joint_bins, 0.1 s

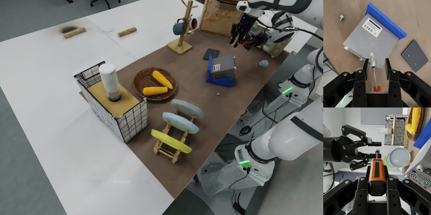R joints -38 -13 50 -154 124 94 -56, 434 -49 243, 29 95 11, 4 11 -99, 25. L joints -9 3 -31 -100 6 102 -106, 473 51 255, 3 8 -100, 92 -38 0, 35. Camera 254 958 743, 34 -44 -83, -72 -69 8

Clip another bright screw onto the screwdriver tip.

128 128 128 128 128 128 128 1 128 128 128 128 128 128 128 105
